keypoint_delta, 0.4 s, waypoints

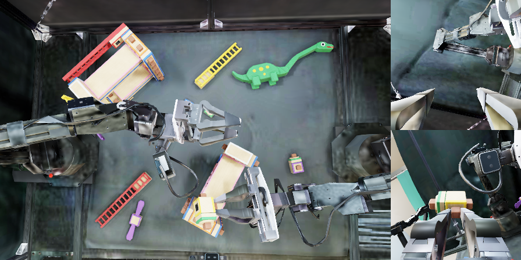R 16 554 -101, -97 -21 -7, -16 44 88, 12. L 45 509 56, 99 -4 -15, 1 98 -22, 54. Camera 862, -6 99 10, 100 6 0

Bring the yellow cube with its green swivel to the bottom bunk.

R501498501499504511503493489 L506517496473476421474472440
